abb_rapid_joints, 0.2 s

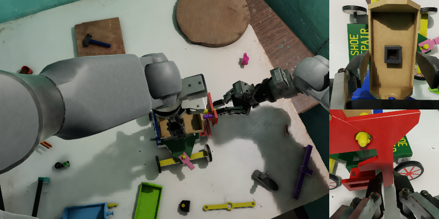R joints 15 56 -76 66 58 13 -57, 490 26 62, -20 82 -53, 97 23 0, 17. L joints 106 71 -54 -108 -95 21 23, 426 115 135, 5 -20 -98, -97 -24 0, 64. Camera 183 140 922, 33 2 -94, 6 -100 0
T_ROB_R: MoveAbsJ [15.0,55.7,-76.0,65.8,57.9,12.7,-57.4], vmax, fine, tool0;
T_ROB_R: g_MoveTo 16.6;
T_ROB_L: MoveAbsJ [105.7,70.8,-53.5,-108.3,-95.0,21.2,23.2], vmax, fine, tool0;
T_ROB_L: g_MoveTo 63.8;

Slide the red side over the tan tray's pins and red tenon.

T_ROB_R: MoveAbsJ [16.1,56.1,-76.5,66.9,57.0,10.7,-56.9], vmax, fine, tool0;
T_ROB_R: g_MoveTo 0.0;
T_ROB_L: MoveAbsJ [105.7,70.9,-53.6,-108.3,-95.0,21.2,23.2], vmax, fine, tool0;
T_ROB_L: g_MoveTo 22.6;
